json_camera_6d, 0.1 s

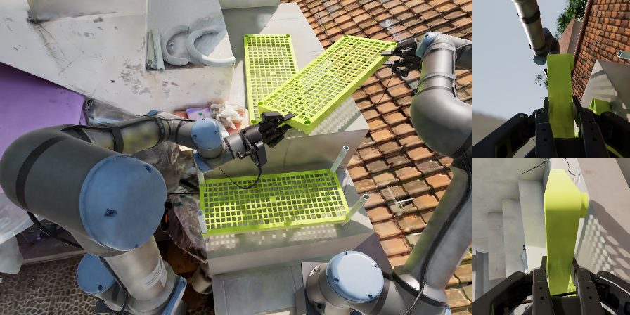R 533 -358 994, -91 -15 39, 20 67 72, 32. L 171 -116 867, 90 -42 14, 20 67 71, 32. Camera 1019, 0 -57 -82
{"right": {"position": [0.533, -0.358, 0.994], "rotation": [0.365, -0.731, 0.576, 0.202, 0.666, 0.718], "gripper": 0.032}, "left": {"position": [0.171, -0.116, 0.867], "rotation": [0.391, 0.615, -0.685, 0.199, 0.670, 0.715], "gripper": 0.032}}

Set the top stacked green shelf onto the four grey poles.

{"right": {"position": [0.531, -0.355, 0.997], "rotation": [0.362, -0.730, 0.579, 0.204, 0.668, 0.715], "gripper": 0.000}, "left": {"position": [0.171, -0.116, 0.871], "rotation": [0.393, 0.615, -0.683, 0.202, 0.667, 0.717], "gripper": 0.000}}
